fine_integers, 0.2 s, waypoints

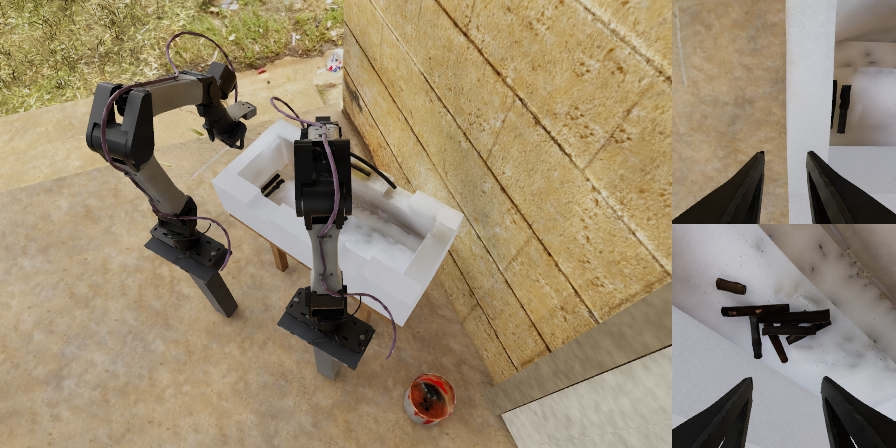R 267 -47 508, -2 -2 -100, 57 -82 1, 50. L 288 257 550, 23 -3 -97, -10 -100 0, 30. Camera -252 -374 1401, 45 26 -85, 50 -87 0
26730,-4668,50792,29847,9330,-405,5001,28800,25651,54970,31001,-1517,3696,3023

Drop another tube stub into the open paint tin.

27658,-512,50433,29592,10212,-129,5112,28801,25651,54971,31003,-1518,3712,3004
